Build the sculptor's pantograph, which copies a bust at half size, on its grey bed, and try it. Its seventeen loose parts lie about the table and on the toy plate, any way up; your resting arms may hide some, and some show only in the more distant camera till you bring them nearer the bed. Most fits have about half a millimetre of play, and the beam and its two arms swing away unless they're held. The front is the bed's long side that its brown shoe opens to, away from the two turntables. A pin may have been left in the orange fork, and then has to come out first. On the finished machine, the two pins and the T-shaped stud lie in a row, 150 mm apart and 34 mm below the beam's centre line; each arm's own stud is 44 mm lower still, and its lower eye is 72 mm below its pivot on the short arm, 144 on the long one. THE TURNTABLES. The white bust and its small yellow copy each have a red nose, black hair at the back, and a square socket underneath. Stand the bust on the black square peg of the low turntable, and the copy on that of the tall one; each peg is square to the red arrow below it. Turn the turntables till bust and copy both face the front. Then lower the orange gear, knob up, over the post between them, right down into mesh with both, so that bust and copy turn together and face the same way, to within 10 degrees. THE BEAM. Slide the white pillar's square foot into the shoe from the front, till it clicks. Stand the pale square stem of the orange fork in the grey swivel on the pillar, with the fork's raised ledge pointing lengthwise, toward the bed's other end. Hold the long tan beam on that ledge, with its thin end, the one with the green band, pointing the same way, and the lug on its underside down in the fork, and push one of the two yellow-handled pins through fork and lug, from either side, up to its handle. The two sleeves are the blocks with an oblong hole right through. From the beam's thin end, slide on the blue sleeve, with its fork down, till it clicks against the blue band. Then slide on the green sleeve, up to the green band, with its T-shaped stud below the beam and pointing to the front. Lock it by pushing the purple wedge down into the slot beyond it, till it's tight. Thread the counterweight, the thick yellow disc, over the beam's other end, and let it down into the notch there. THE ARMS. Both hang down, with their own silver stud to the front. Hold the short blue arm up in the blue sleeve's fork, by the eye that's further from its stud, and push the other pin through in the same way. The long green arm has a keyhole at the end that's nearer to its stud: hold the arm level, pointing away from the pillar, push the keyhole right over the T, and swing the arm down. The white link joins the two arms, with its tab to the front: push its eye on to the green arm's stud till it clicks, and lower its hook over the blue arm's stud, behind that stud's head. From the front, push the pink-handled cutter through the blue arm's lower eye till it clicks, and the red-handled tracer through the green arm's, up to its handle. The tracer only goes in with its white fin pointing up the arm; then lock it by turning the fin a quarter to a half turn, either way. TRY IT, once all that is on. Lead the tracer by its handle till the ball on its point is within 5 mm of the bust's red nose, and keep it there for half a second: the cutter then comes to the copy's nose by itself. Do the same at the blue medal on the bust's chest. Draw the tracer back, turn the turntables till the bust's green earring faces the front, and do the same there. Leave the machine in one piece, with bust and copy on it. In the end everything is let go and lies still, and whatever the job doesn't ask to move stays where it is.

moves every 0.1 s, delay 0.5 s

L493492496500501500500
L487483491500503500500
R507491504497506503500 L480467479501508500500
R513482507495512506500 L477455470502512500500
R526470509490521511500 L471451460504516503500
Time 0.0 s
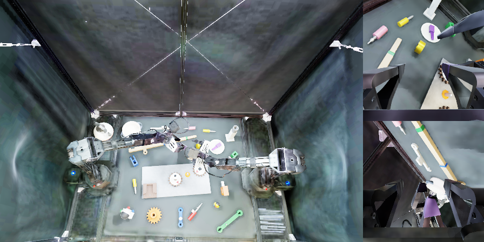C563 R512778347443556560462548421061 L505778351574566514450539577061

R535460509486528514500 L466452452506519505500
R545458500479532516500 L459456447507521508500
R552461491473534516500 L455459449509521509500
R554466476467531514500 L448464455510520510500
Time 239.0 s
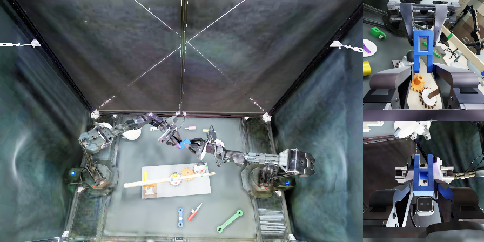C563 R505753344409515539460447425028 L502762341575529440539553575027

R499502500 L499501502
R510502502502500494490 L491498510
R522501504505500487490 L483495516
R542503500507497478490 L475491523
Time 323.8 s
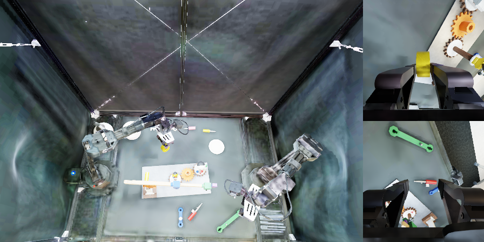C563 R564748261475595481452470417044 L476777345505593464446533578017

L454469471484496508490
L466475477488497506490
L474480482491498504490
L485486489495499501490
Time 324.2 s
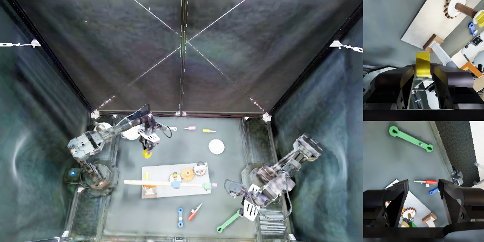C563 R564748261475595481452470417044 L453767333493580441432539562017

L492490493
L494493496
L495494497
L495494497
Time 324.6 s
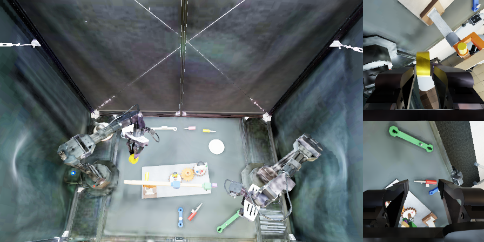C563 R564748261475595481452470417044 L438759324487567427424541551017

L495494496
L496494497
L496493497
L496493497
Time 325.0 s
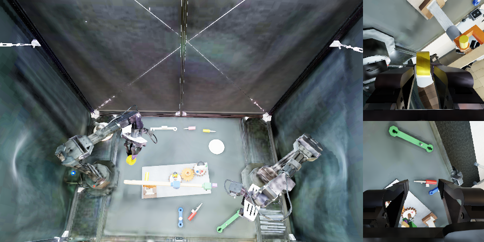C563 R564748261475595481452470417044 L437758323487565425424541550017

L496493497
L496494497
L496494497
L497495498
L497496498
L497496498
L497496498
L498496498
L498496498
L498497499
L498498499
L498498499
hold
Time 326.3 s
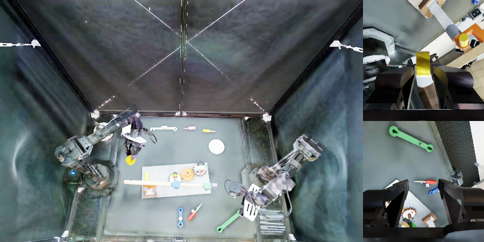C563 R564748261475595481452470417044 L437757323487565425424542550017

hold
hold
hold
L502502502498505495490
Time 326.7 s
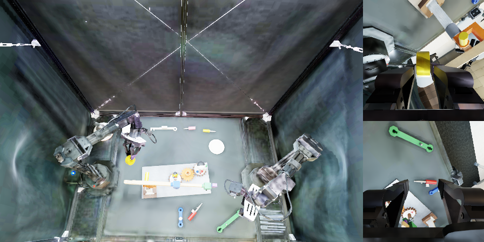C563 R564748261475595481452470417044 L436757323488565425424542549017

L506503505497510489490
L512509510495517480490
L517512514494521473490
L521515517493524467490
L522517520492526464490
L523520520492526462490
L523521520492526461490
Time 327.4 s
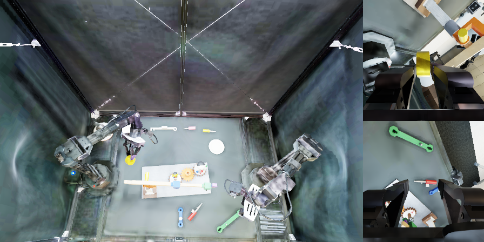C563 R564748261475595481452470417044 L437758323487564424436553556017

L522522519493525461490
L521523519493525461490
L521525518493525460490
L521526519493524459490
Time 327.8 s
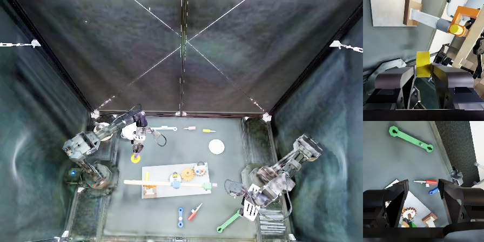C563 R564748261475595481452470417044 L444763328489560421486578561017

L520529518494523459490
L520531518494523459490
L519536517495522459490
L518539516495521460490
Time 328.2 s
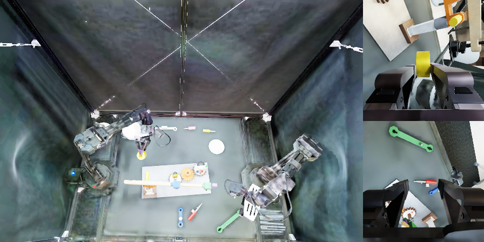C563 R564748261475595481452470417044 L449770333491556418538578549017

L514541514496517465490
L512542511496515470490
L509537508498509480490
L507531506499505489490
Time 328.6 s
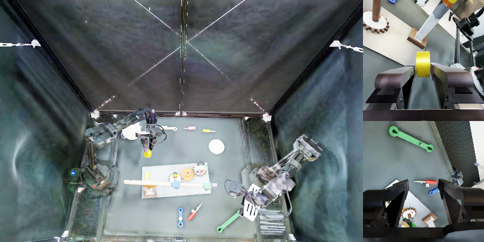C563 R564748261475595481452470417044 L455781338494552415584549523017

L504524504500502495490
L503519502
L502516502
L501515502
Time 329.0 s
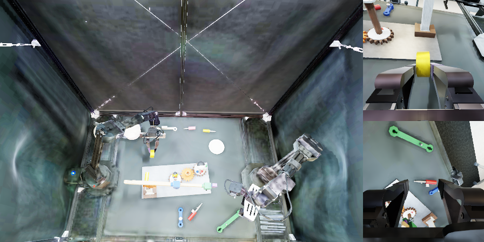C563 R564748261475595481452470417044 L459797342496547412600508500017

L501510502
L501504502
L501504502
L500504502
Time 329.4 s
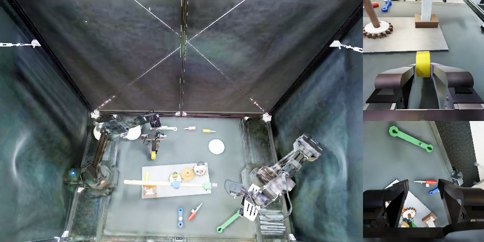C563 R564748261475595481452470417044 L460804342497547412600504499017

L501504502
L500503501
L501503501
L500504502
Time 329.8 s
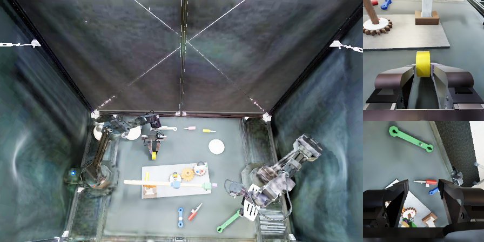C563 R564748261475595481452470417044 L460806343497546411600504499017

L501504501
L498501501
L496498501
L496499501502501500538
L497499501501500500538
L498498500501500500529
L498497500501500500510
L498497499
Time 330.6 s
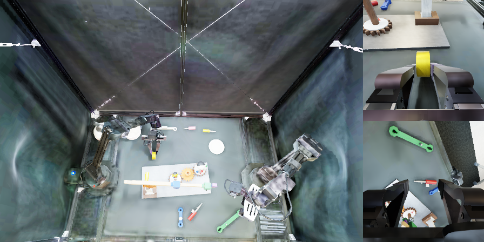C563 R564748261475595481452470417044 L460806343497546411600503498017

L498497499
L498496499
L499490507
L499483514
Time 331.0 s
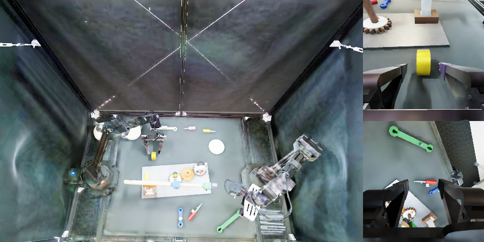C563 R564748261475595481452470417044 L459806343497547412600503499053

L500476522
L501474525
L498463516505499503500
L496455506508497507500
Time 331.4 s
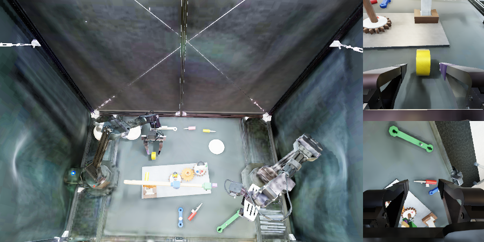C563 R564748261475595481452470417044 L459806343497547412600504499053

L492441492515493511507
L488434481519489514507
L482437467523482517500
L478444458525477518500
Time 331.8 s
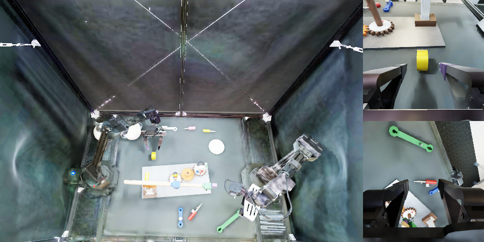C563 R564748261475595481452470417044 L459799350497547412600506500053

L477462460525471517500
L478479463524467514500
L485501475522462510500
L491516484521460506500
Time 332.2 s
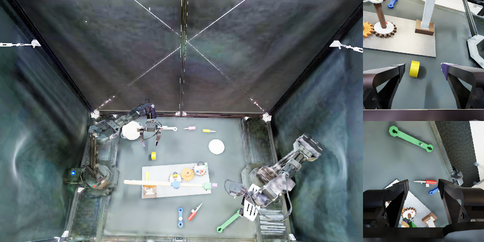C563 R564748261475595481452470417044 L455778346499564423595523519060

L500534498518458502500
L507544509516457499500
L512553519514460496500
L516556524514465494500
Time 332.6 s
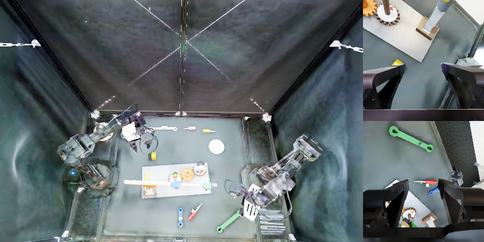C563 R564748261475595481452470417044 L448768333511585449572529563060

L515551521511475495500
L513547516507484497500
L510537509504492499500
L508529503502497501500
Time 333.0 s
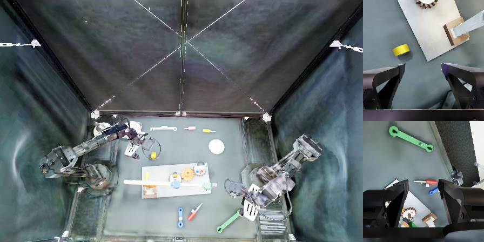C563 R564748261475595481452470417044 L449782336530593479526513596060

L505518499
L503510497
L501505499
L500504498
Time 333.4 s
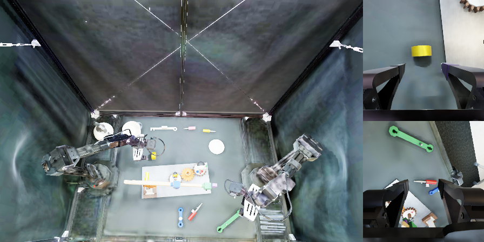C563 R564748261475595481452470417044 L453796342538592497503502600060

L499505498
L500504498
L500505498
L500504498
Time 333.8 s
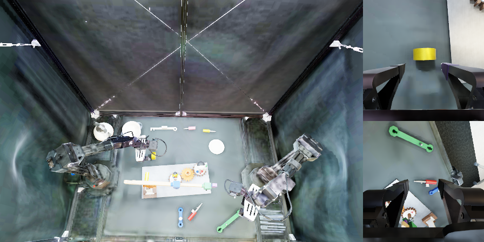C563 R564748261475595481452470417044 L455801343538592498502501600060

L501504498
L500504498
L500504498
L500504498
L500504498
L500505498
L500504498
L500505498
L500504498
L500504498
L500504498
L500505498
L500504498
L500504498
L500504498
L500504498
L500505498
L504510496500501500500
L507516495
L508520495
L507519496
L506516497501501500500
L505513498
L504511499
L503511498
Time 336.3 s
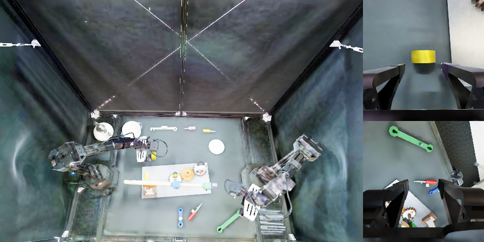C563 R564748261475595481452470417044 L457804342539592498501502600060

L503511499
L501508499
L500505498
L499504498
